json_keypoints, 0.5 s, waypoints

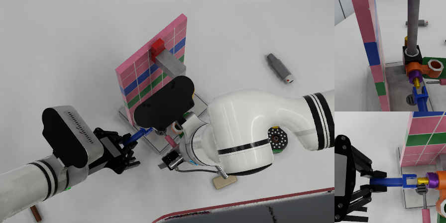R 294 1 104, 25 14 -96, 51 -86 1, 9. L 323 94 107, 39 -60 -70, -85 -52 -4, 12. Camera 100 55 831, 35 -6 -93, -16 -99 0
{"right": {"points": [264.0, -15.4, 218.6, 286.7, 14.0, 103.6, 301.7, -11.1, 103.9]}, "left": {"points": [275.8, 165.8, 191.2, 309.5, 86.0, 106.7, 336.4, 102.5, 107.8]}}

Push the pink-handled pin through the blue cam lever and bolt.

{"right": {"points": [264.2, -15.2, 218.7, 289.3, 10.1, 103.7, 299.4, -7.1, 103.8]}, "left": {"points": [278.6, 163.1, 190.8, 317.5, 86.7, 106.2, 334.5, 97.2, 107.0]}}
